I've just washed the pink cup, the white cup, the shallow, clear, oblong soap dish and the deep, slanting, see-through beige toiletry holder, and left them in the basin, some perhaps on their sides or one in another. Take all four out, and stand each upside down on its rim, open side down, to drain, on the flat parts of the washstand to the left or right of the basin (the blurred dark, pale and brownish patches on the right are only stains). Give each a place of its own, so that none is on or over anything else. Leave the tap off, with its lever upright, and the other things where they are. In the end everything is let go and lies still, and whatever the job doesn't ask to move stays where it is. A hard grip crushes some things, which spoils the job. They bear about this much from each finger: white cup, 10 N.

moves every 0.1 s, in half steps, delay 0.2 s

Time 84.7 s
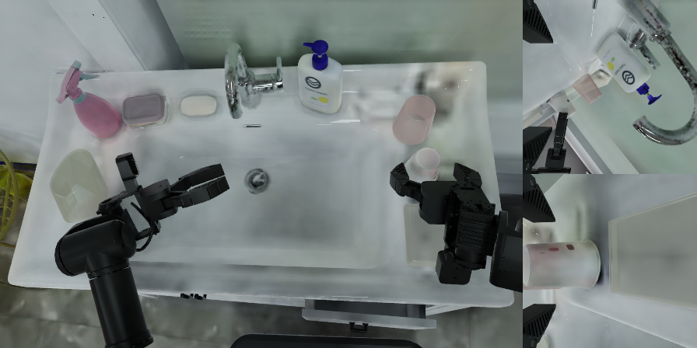C568 R553704326503571571400499505095e619653232 L457702329593507535528423443096e419693229

hold
hold
hold
hold
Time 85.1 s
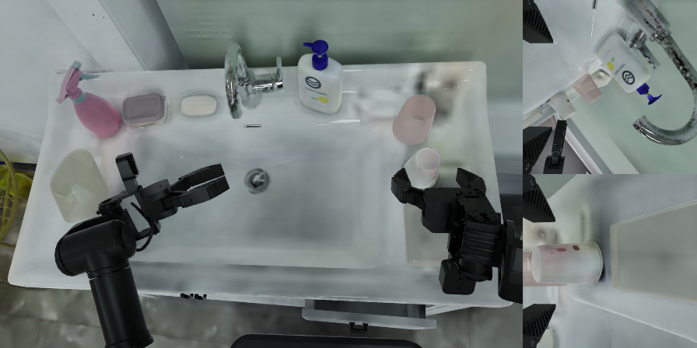C568 R553704326503571571400499505095e621651231 L457702329593507535528423443096e419693229

hold
hold
hold
hold
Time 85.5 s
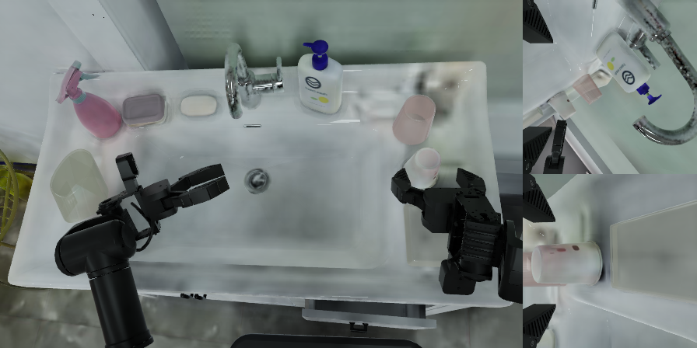C568 R553704326503571571400499505095e621651231 L457702329593507535528423443096e419693229

hold
hold
hold
hold
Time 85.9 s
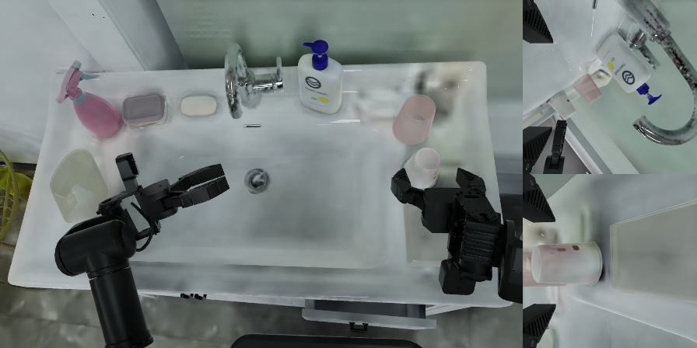C568 R553704326503571571400499505095e620651231 L457702329593507535528423443096e419693229

hold
hold
hold
hold
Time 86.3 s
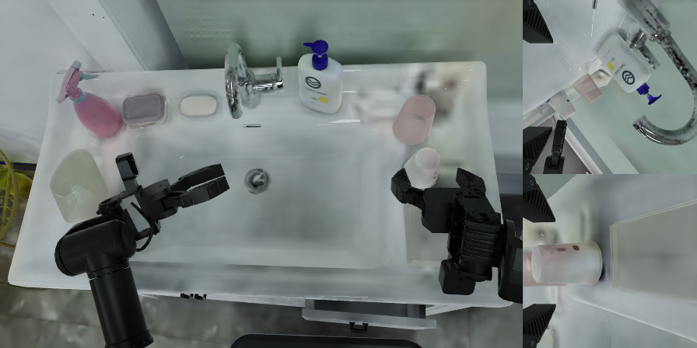C568 R553704326503571571400499505095e620651231 L457702329593507535528423443096e419693229

done
